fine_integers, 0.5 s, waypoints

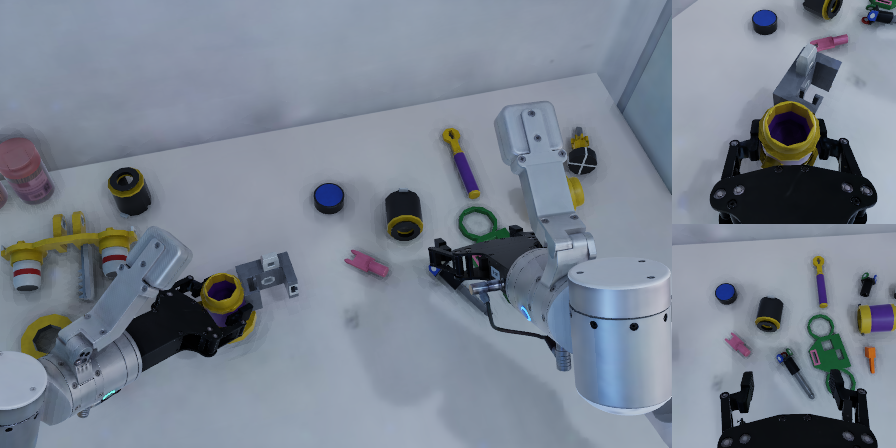R 519 -218 161, 71 -1 -71, -1 -100 0, 70. L 559 46 67, 51 -69 -51, -80 -60 1, 46. Camera 205 -3 744, 53 -12 -84, -21 -98 0
51890,-21828,16059,28967,-201,11993,7020,55929,4607,6714,21461,-10638,12111,4614

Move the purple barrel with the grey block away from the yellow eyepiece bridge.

51882,-21823,16060,29060,-224,12011,7020,55990,4259,5791,21327,-10647,12263,0
